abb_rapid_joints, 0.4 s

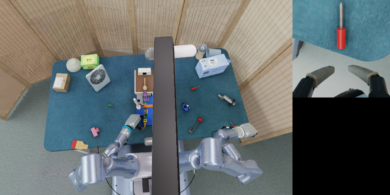R joints -17 -98 61 -100 158 -80 95, 155 -605 45, -13 -5 -99, 38 -92 -1, 22, tips 3 76 130, 5 122 137, -7 87 84, -25 86 81, -44 91 80. L joints 8 -119 -30 -98 -114 -22 238, 260 16 30, -18 -68 -71, 97 -22 -4, 34, tips -1 65 136, 1 123 144, 11 83 87, 29 84 82, 48 90 80. Camera -38 22 1253, 37 -2 -93, -8 -100 -1
T_ROB_R: MoveAbsJ [-16.7,-97.9,61.3,-99.8,158.3,-80.4,94.9], vmax, fine, tool0;
T_ROB_R: g_MoveTo 21.7;
T_ROB_R: Set_thumb [2.9,76.0,130.5];
T_ROB_R: Set_index [5.2,122.1,137.3];
T_ROB_R: Set_middle [-6.9,86.8,83.8];
T_ROB_R: Set_ring [-25.1,86.2,80.7];
T_ROB_R: Set_little [-44.3,91.0,80.2];
T_ROB_L: MoveAbsJ [7.9,-118.7,-29.6,-97.9,-114.0,-22.2,238.3], vmax, fine, tool0;
T_ROB_L: g_MoveTo 34.1;
T_ROB_L: Set_thumb [-1.2,65.4,136.4];
T_ROB_L: Set_index [0.9,122.5,144.1];
T_ROB_L: Set_middle [11.1,82.8,87.1];
T_ROB_L: Set_ring [29.0,83.6,82.3];
T_ROB_L: Set_little [47.7,89.6,80.0];

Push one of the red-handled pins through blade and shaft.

T_ROB_R: g_MoveTo 25.3;
T_ROB_R: Set_thumb [2.9,76.4,130.4];
T_ROB_R: Set_index [5.2,121.6,137.1];
T_ROB_L: MoveAbsJ [1.4,-117.4,-29.3,-97.4,-118.9,-26.3,237.4], vmax, fine, tool0;
T_ROB_L: g_MoveTo 0.0;
T_ROB_L: Set_thumb [-1.2,65.3,136.5];
T_ROB_L: Set_index [0.9,122.3,144.0];
T_ROB_L: Set_middle [11.1,82.8,87.0];
